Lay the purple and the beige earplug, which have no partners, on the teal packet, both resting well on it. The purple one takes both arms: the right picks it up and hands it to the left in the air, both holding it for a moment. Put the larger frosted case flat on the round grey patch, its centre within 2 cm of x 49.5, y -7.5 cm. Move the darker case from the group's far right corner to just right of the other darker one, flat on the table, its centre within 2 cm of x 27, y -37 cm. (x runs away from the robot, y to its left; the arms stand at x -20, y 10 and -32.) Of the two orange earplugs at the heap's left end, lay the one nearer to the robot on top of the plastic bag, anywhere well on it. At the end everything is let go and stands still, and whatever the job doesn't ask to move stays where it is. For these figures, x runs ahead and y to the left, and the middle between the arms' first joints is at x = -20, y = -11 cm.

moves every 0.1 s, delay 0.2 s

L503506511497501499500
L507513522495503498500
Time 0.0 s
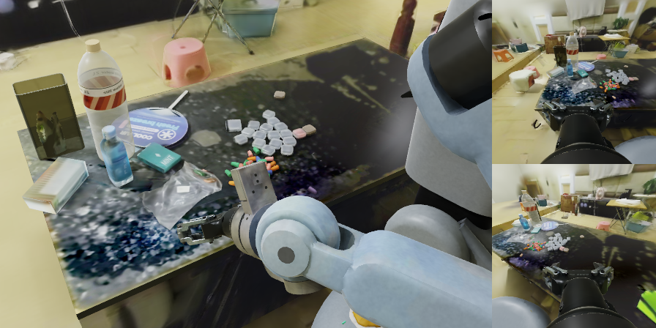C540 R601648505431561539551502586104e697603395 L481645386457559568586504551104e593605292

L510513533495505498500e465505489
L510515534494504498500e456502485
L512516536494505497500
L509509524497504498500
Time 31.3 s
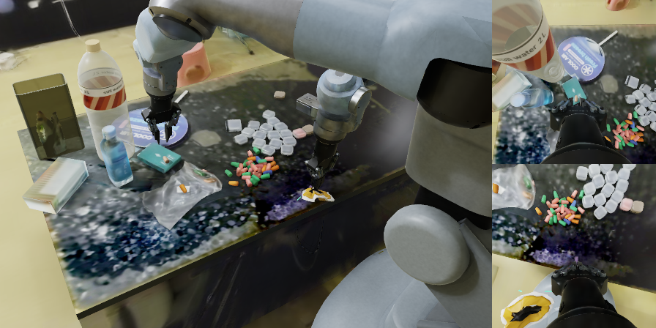C540 R542691452494600506571500571004e605583508 L446675480489597521588500548021e481551394

R483473506
R492490501
hold
hold
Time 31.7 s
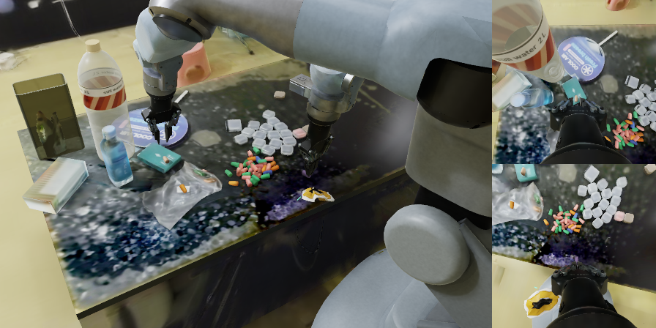C540 R538681454494600506571500570004e605578509 L446675480489597521588500548021e481551394

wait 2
R496497501499498504500 L503497499504500499500
R491493503498497508500 L507494498508501497500
R485488507496496513500 L511490494511502494500
R479485508495495516500 L516487494514502493500e489483469
R479485510495495517500 L519487493515502492500e490485466
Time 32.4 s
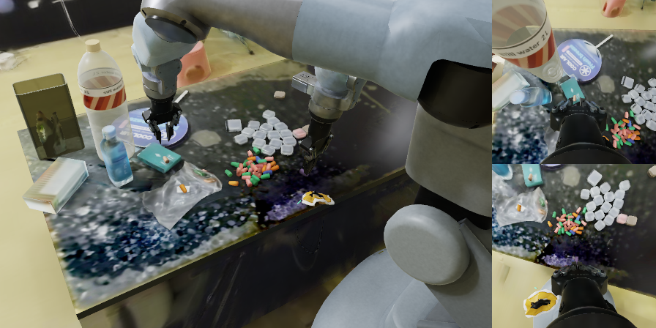C540 R535679454485599503568508573004e609577511 L448674480492596528588494546021e479549389

R478486509495494517500 L521489489514503492500
R478488510495495517500 L521490489515503492500
R477489510495495517500e534507501 L523490490516503492500
R479491510495495516500e532509499 L522492491515502491500
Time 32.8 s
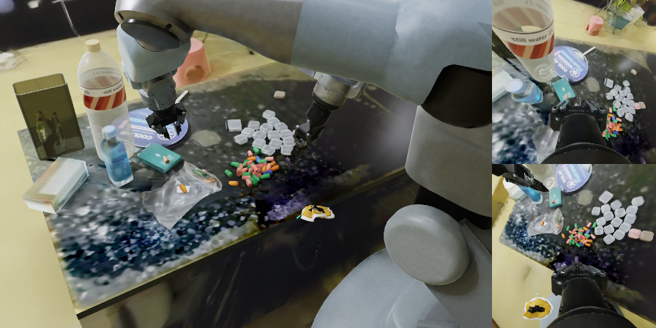C540 R525673458461592493557530576004e623575514 L455669478503587549588475540021e474546375

R479493511495495516500 L521495492515502491500
R479494512496495517500 L519497492515503492500
R479496513496496516500 L519497491515503492500
R478498514495496516500 L519498491515502491500e499525473
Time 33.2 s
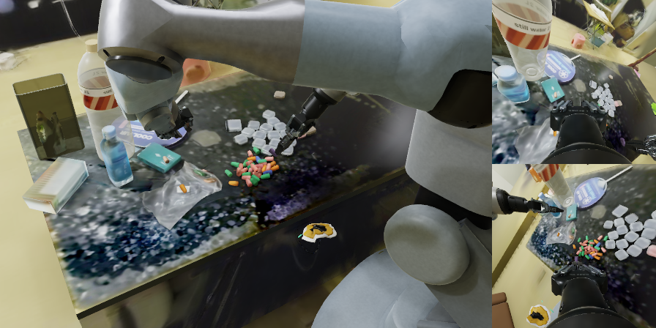C540 R515669460441579482540548578004e634577514 L463665476514572568586457528021e472549361

R477498516495496517500 L519499490515502491500e500527475
R477499518496496516500 L519499490515502492500
R477500517496496516500 L518500490515502492500
R476500516496496516500e496523492 L518501490514502492500
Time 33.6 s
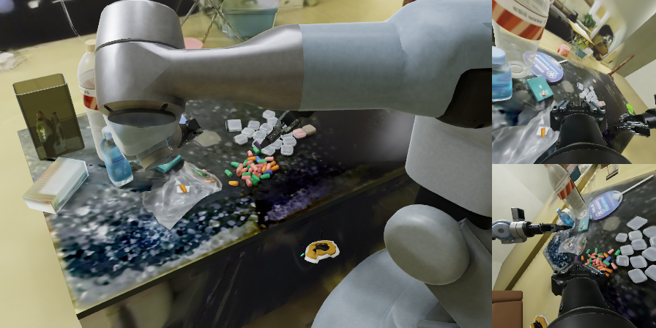C540 R505666463425560471520562576004e638581513 L472662473525553581581442513021e472558352

R479502516496496514500e494523491 L515502491512501493500
R484502514497498510500 L510501493509500495500
R487502513499499508500 L508502494507500496500
R489500509499498507500 L507501495507501497500
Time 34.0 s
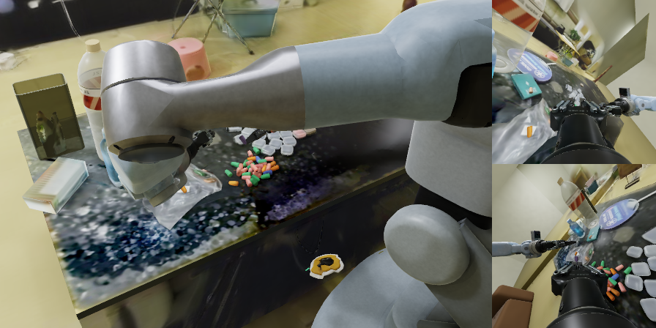C540 R496665467417540461500569572004e636588510 L479661471532533589575433498021e473566349

R491501508499499506500 L506502496506501497500e503516495
R492500508499499505500 L505501498504500497500e503514495
R493501506499499504500 L504500497504500498500
R495501506 L501500497
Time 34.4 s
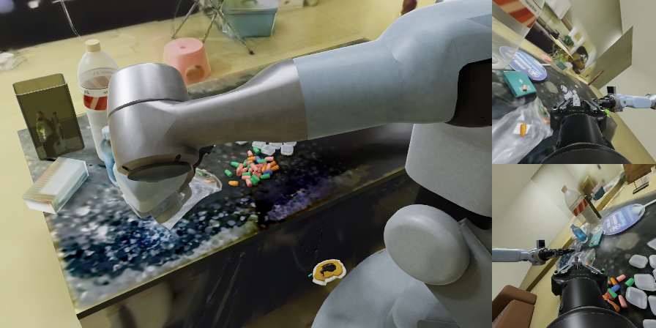C540 R492664469414531458491571570004e633592509 L483661469535523591571431490021e474572348

R496501505500500503500 L501501497502500499500
R495499503499499504500 L502499498503500498500
R495500504499499504500 L504501498503500498500
R495500505500499503500 L503501498503500499500
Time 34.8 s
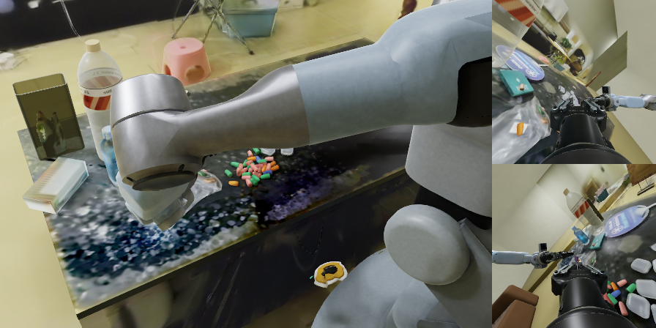C540 R490664470414526457487571569004e631594508 L484660469535518592570430487021e474575347

R498501505
R499501503
hold
hold
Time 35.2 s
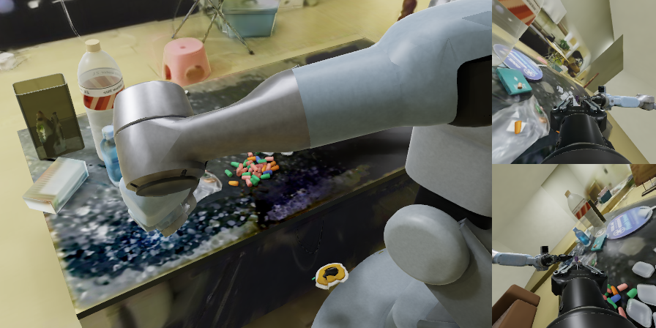C540 R489664471414523455484571568004e629595507 L485661468536515592569429485021e475577347

hold
L505502506
L510503511
L510503510
L507502508
L505503508
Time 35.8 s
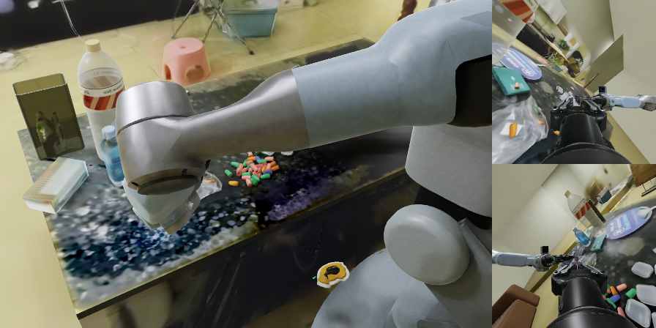C540 R489664471413523455484571568004e629595507 L487661471536515592569429485021e475577349

L505502508
L504502506
L502501505
L502501505
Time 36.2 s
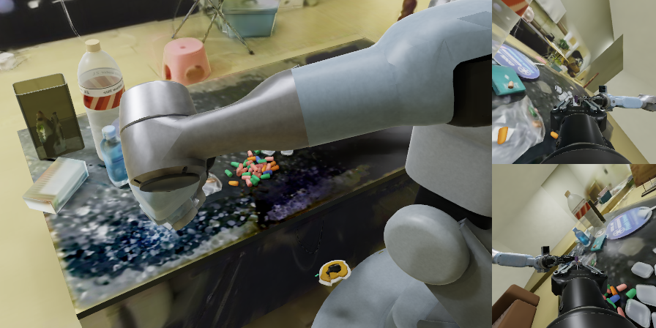C540 R489664472413523455484571568004e629595507 L489662474536515592569429484021e475579351

L502501505
L502501505
L501501504
L500501502499500500486
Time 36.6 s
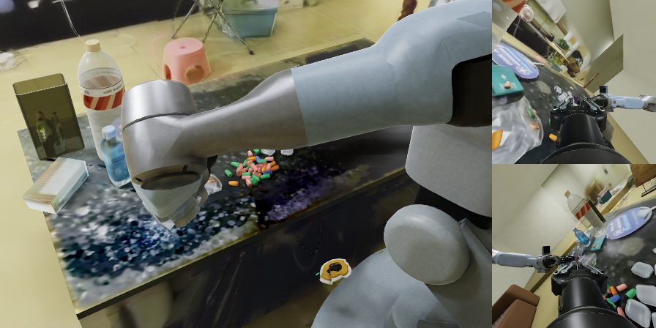C540 R489664472413523455484571568004e629595507 L490662476536515592569429484021e475579353

L500501500499500499486
L500500500500500500490e501503496
Le501503496
hold
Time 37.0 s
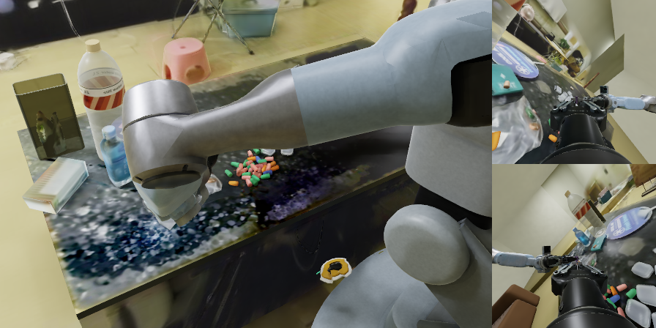C540 R489664472413523455484571568004e629595507 L491663477536515592569429485006e475579353

hold
hold
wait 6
R500500500500500500513
R500500501500500500513
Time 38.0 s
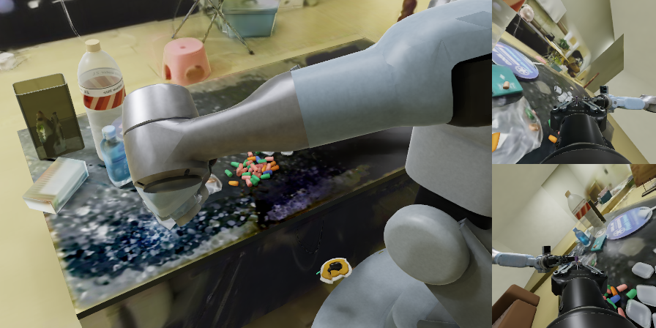C540 R489664471413523455483571568004e629595507 L490663477536515592569429485004e476580352

R500500500500500500510
hold
hold
hold
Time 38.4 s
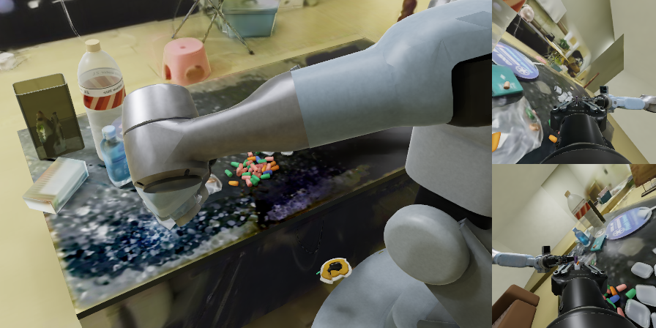C540 R489664472413523456484571568016e629595507 L490663476536515592569429485004e476580352

hold
R505498502
R511496505
R520496513503500498500 L495502502497500501500
R526495518507499495500 L491503503494500503500
R518495513505499496500 L492499503496500503500
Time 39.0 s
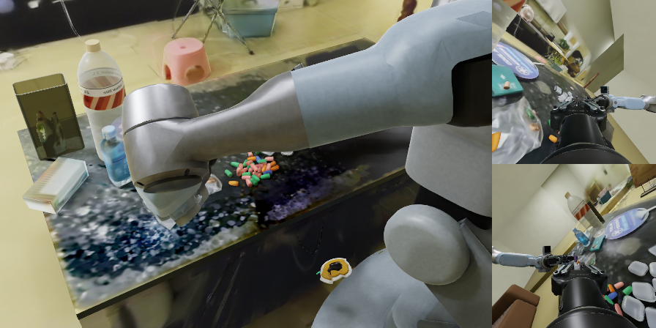C540 R492664474413524456484571569017e632594508 L490663476536516592569429486004e475580352

R511498516505498496500e511491503 L489500503495500504500
R512505524508497494500 L485505503492501506500
R511503538510499494500 L481502506491500507500
R506505538511499493500 L478503507489500508500
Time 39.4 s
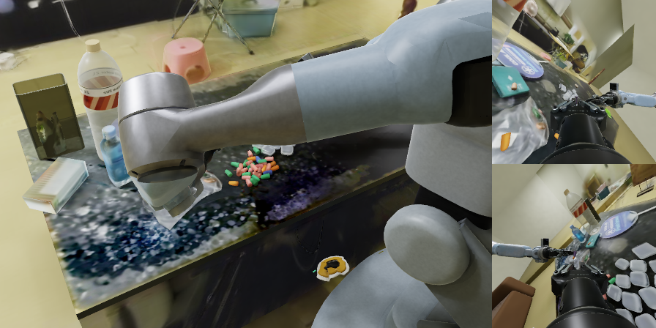C540 R499664480417534456487565575017e638588511 L487665477535526590572431492004e474576353

R503510537512498491500 L479503508488501508500
R501508530509499493500 L482500508492501507500e498489505
R499507529510499493540e492494502 L480502508490500508500e498489506
R501512531513497490540e489493503 L475506507486500509500
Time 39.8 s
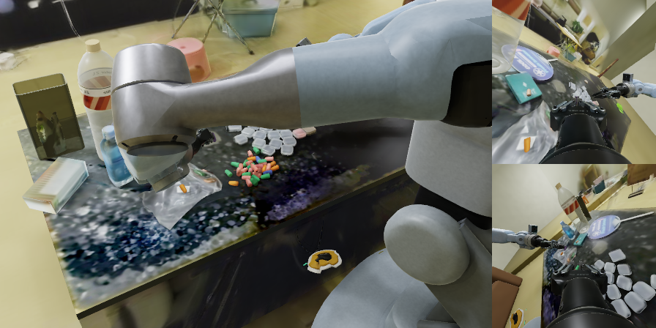C540 R502666495422548460491554584017e637582513 L479668479532544584579439502004e473569356

R497507534515497490534 L471502511486501511500
R497505533515498490515 L470502511486500511500
R500507526514498490505 L470505510485500511500
R500506524514497490500 L470504510485501511500
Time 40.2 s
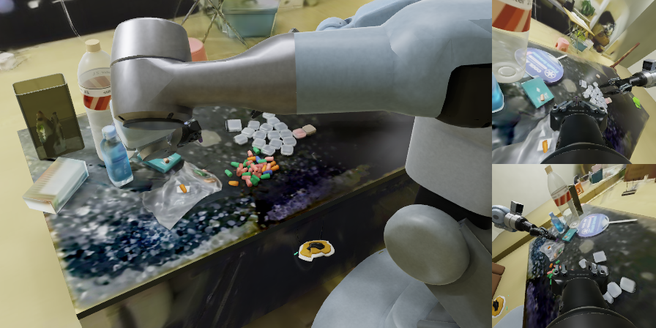C540 R502671507431566468495539592058e633578514 L469671481525563573586451513004e473564362

R499505521515497489500 L470504510485501511500e505493530
R499504520515497489500 L468505510485500511500e507495533
R499504516514497490500 L470504512486500511500
R500504515514497490500 L469504511485500512500
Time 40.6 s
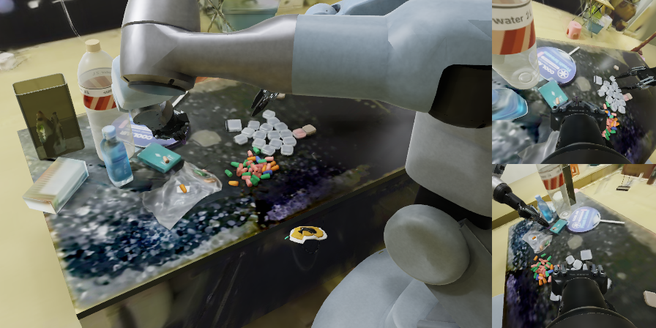C540 R503674516444581482495519598061e625573515 L458675484515582555592468521004e474559374

R500504513511498492500e477480500 L470505508485500511500
R499503512508498495500e479479500 L472505508485500511500
R501502510504499497500 L473508508487500510500e525507547
R501500506 L474513507489500509500e534509555
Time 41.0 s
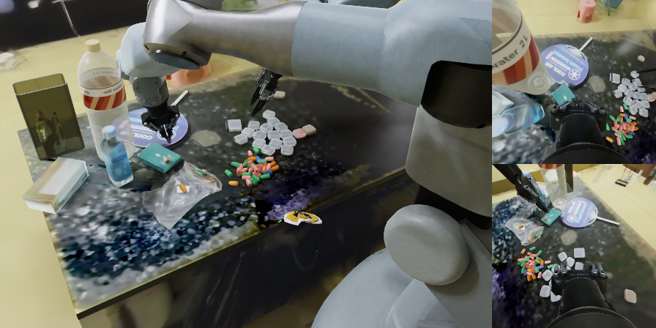C540 R502676521454589494493503600061e618568515 L448678487503593536596487526004e480559391

L479520502493499506500
Re492485500 L483523499497500504500
Re490482500 L492520496
R501499503 L497513498
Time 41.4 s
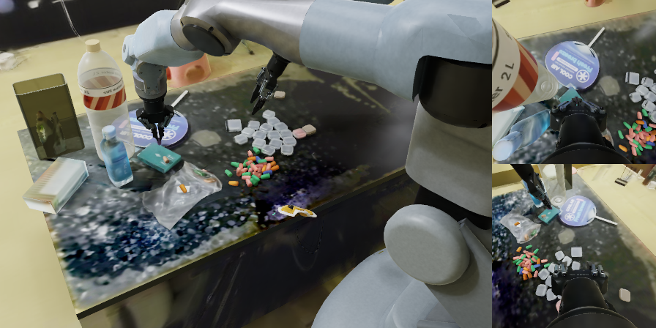C540 R502676523456590496493501600061e615565515 L441683490494597524597499526004e489563408

R501500502 L499503502500500501517
L500501502500500501517
L501500501500500500513
hold
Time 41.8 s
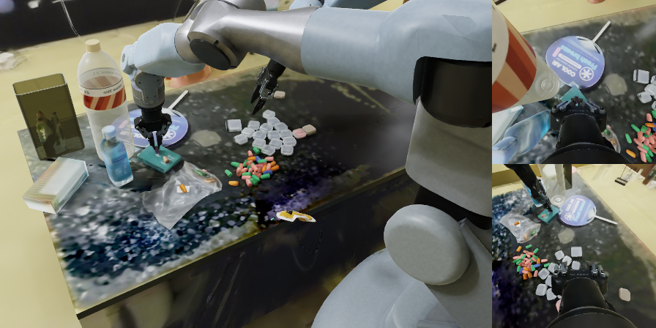C540 R503676523456590496493501600061e613561515 L439688489493597523596500527013e491569409

hold
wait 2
L500493501
L500487501
Re492488499 L498481501
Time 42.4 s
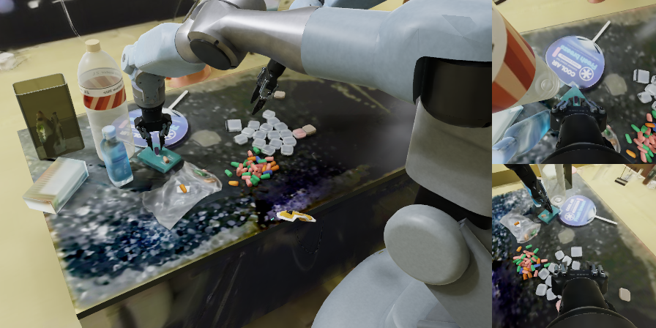C540 R503676523456590496493501600061e612560515 L440688489494597523596500527021e491568409

Re490486498 L498481500
R501499502 L499484500
L499488499
L498490498
